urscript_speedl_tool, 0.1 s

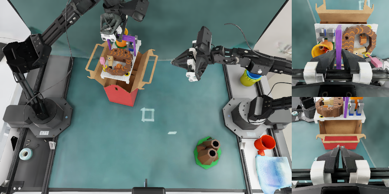R 107 611 426, -86 47 22, 24 -1 97, 0. L -99 554 501, 12 99 -3, -24 0 -97, 11. Camera 906, -1 91 42, 100 1 0

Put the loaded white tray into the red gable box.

speedl(in_tool([0.000, 0.000, 0.000, 0.00, 0.00, 0.00]), a=5) # right
rq_move(255) # right
speedl(in_tool([-0.012, -0.020, 0.016, 0.00, 0.00, 0.00]), a=5) # left
rq_move(255) # left
